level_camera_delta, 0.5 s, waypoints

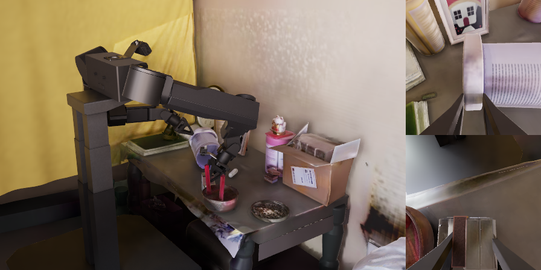R 25 810 1698, -56 82 -12, -20 1 98, 38. L -58 745 2083, 75 64 15, 19 0 -98, 24. Camera 870, 0 34 94, 100 0 0

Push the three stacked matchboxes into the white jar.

R498464500500499500497 L501500501500500500476
